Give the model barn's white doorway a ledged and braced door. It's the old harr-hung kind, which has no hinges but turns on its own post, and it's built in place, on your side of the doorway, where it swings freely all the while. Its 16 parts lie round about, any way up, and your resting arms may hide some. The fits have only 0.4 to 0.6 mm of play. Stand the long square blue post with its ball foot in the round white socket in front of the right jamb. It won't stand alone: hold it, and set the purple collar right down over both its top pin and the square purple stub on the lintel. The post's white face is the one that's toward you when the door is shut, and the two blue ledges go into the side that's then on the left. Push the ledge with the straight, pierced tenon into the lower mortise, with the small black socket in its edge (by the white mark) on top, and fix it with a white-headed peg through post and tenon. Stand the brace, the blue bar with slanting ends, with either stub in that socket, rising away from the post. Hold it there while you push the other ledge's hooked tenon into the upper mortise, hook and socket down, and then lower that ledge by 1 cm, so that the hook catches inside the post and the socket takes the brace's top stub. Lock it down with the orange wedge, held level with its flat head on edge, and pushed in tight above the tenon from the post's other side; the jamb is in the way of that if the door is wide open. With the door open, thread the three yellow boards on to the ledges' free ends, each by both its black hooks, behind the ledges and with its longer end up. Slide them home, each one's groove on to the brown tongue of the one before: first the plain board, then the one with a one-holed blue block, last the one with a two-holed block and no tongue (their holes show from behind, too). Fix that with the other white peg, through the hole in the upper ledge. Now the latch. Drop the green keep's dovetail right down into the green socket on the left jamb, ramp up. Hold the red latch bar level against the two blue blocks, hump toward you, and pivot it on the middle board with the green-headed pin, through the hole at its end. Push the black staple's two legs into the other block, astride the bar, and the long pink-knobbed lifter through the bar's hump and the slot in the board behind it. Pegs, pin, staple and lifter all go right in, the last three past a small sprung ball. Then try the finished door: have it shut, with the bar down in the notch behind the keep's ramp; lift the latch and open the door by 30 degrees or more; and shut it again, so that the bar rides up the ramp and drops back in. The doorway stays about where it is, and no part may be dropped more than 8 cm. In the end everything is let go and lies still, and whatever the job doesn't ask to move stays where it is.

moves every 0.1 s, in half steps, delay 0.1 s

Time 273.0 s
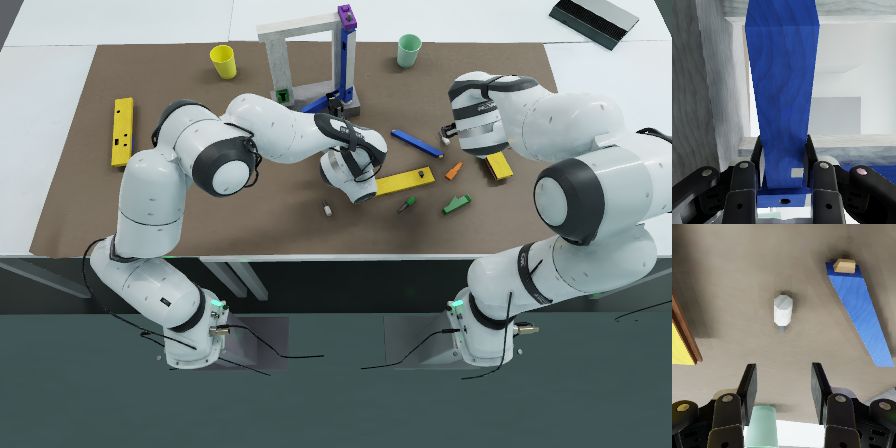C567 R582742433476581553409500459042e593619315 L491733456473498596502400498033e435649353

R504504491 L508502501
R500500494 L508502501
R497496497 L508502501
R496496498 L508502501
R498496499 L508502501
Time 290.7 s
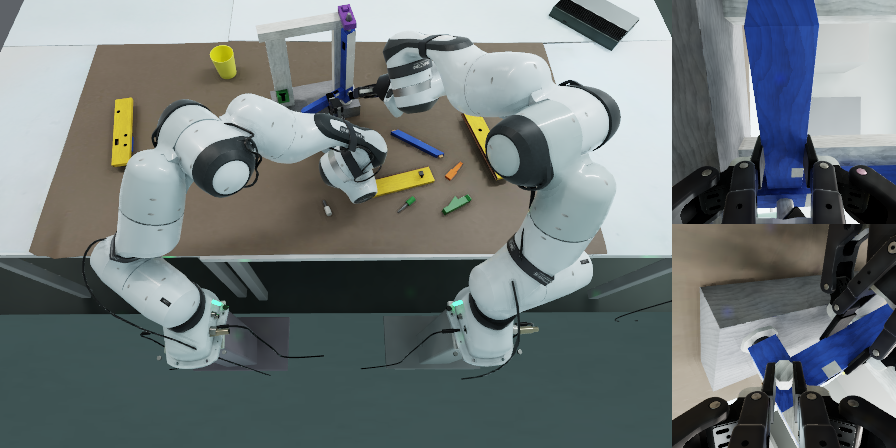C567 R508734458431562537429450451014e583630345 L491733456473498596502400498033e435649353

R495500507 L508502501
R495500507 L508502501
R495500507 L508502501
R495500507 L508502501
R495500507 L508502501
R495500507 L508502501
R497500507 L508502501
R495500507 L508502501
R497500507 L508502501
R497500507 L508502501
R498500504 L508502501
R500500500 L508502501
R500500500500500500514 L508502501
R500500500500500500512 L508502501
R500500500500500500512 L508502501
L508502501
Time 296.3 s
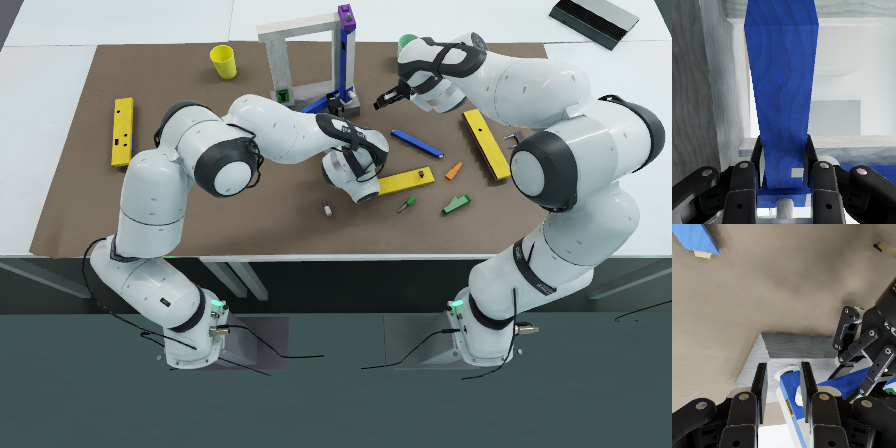C567 R530731444450584518427470438027e589623331 L492733455467498594501400499033e438651353

R558506476495476461500 L519498480496452500490
R557506478495476461500 L521498481496452500490
R556506480495474461500 L517498485494464500490
R554504484494474463500 L512498492494476498490
R548502489495476465500 L509498495493488497490
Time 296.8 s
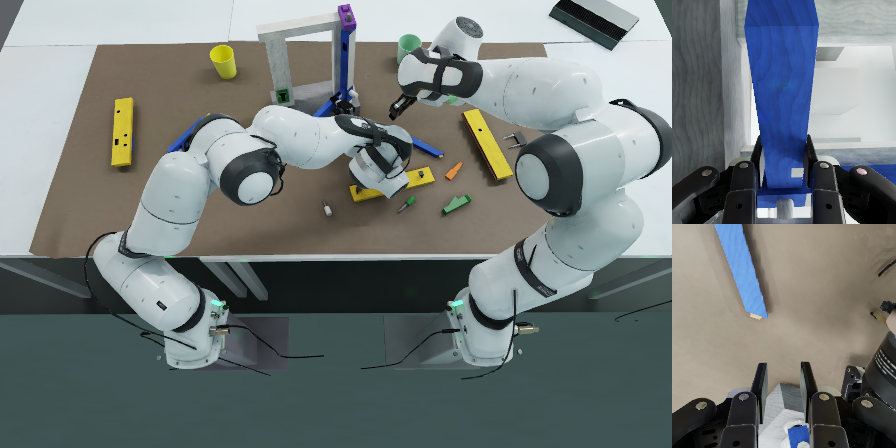C567 R541734437473596507433486427027e590622329 L494733453446497584503400498033e446660354

R540500497495480470500 L507498499493494497490
R532498502496482474500 L505498498491496496490
R517496507498488484500 L505498498491496496490
R511496509499490487500 L505498498491496496490
R509496510499490487500 L505498498491496496490
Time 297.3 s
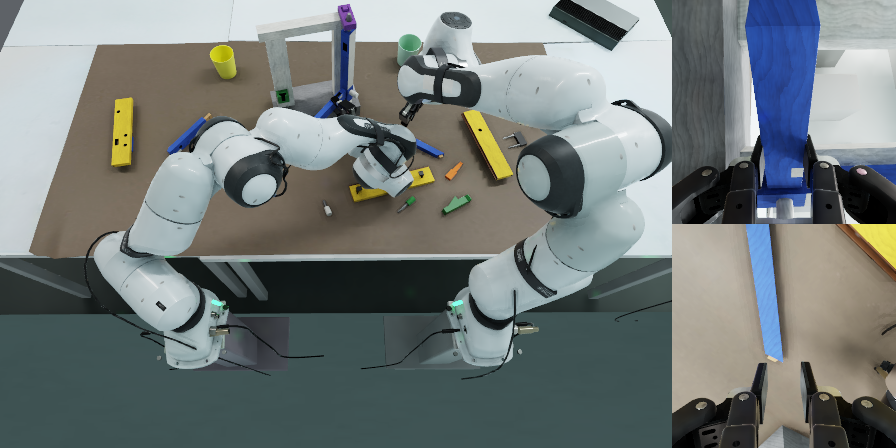C567 R549735434489599502439494421027e590622328 L494733452445497584503400498033e447662354

R509496510499490487500 L505498498491496496490
R507496509499490487500 L505498498493496497490
R504496510499490487500 L504498500493496497490
R502498510498490488500 L504498500493496497490
R497496512499492493500 L505498498493496497490
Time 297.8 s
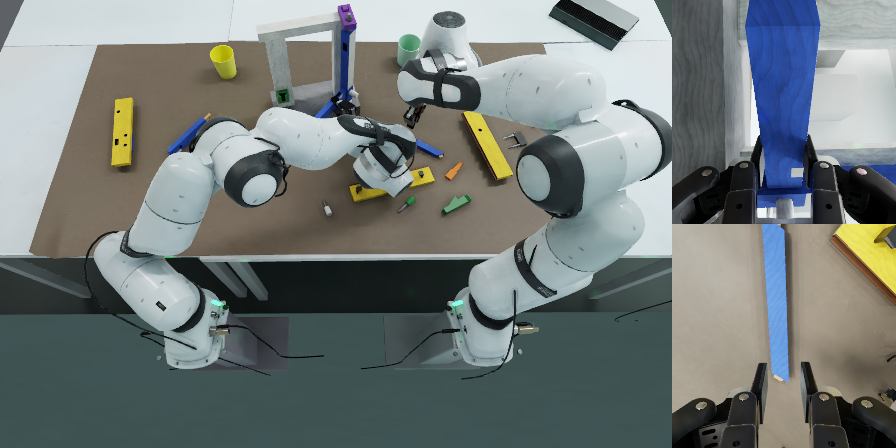C567 R553735432498600500443498418027e590622328 L494733452445497584502400498033e447662354

R491496516500496496500 L505498498493496497490
R489496517 L504498500493496497490
R486496518 L504498500493496497490
R486496518 L504498500493496497490
R486496518 L504498500493496497490
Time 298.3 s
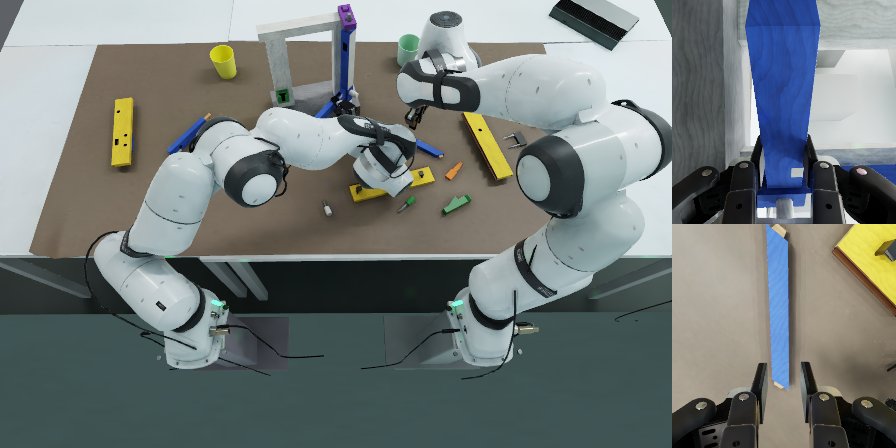C567 R554735432500600499444499417027e590622328 L494733452445497584502400498033e447662354

R487498516 L504498500493496497490
R488504514 L504498500493496497490
R494508510 L504498500493496497490
R497510507 L504498500493496497490
R500506504 L504498500493496497490
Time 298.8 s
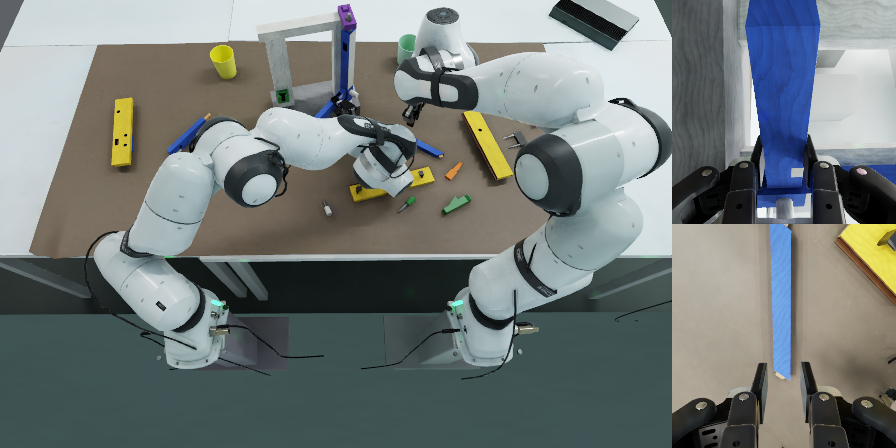C567 R552735434500600499445500417027e589622329 L494733452445497584502400498033e447662354

L504498500493496497490
L504498500493496497490
R503496499 L504498500492496499490
R503496499 L504498500492496499490
R503496497 L504498500492496499490
R503498497 L504498500492496499490
R503498497 L504498500492496499490
R503498497 L504498500492496499490
R503498497 L504498500492496499490
R503498497 L504498500492496499490
R503498497 L503500499494498498490
R503498497 L502500501498500499490
R502498496 L502500501498500499514
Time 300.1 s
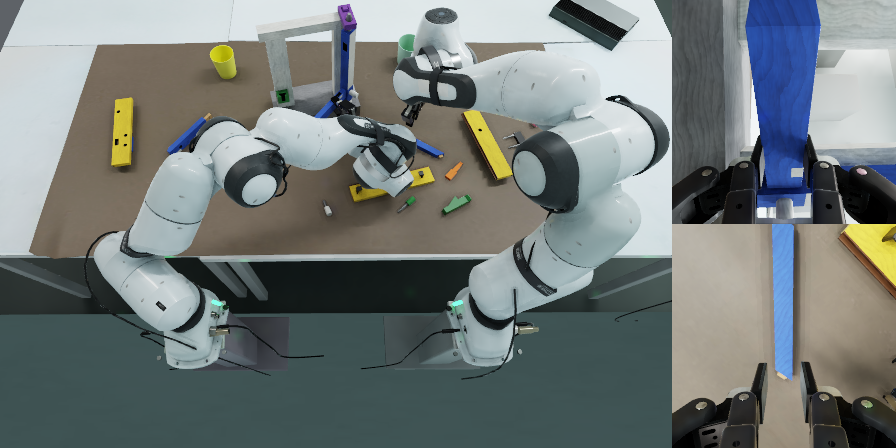C567 R552735434500600499445500417027e589623331 L494733452445497584502400498033e447662354

R502498496 L502500501498500499513
R502498496 L502500501498500499513
R502498496 L500500500498498499509
R502500496 L494490498
R502502496 L493488497
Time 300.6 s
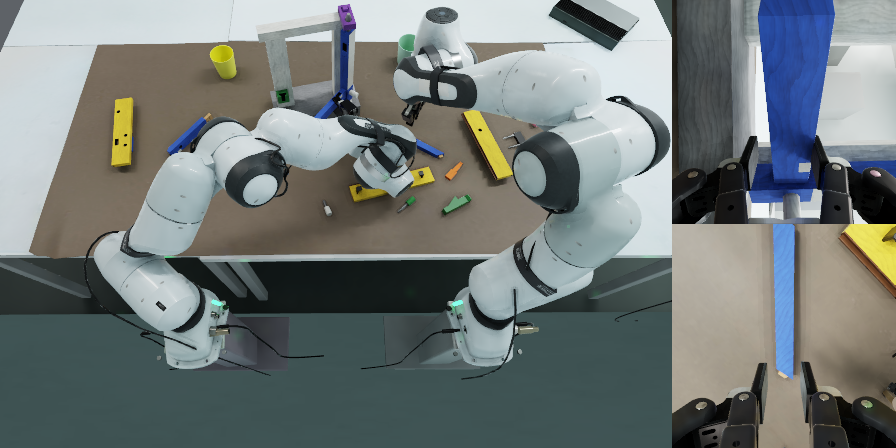C567 R552735435500600500445500417027e589623330 L495735453446498584502400499046e447663355

R502502496 L493488495
R502502496 L492490494
L492492494
L493492495
L496494494
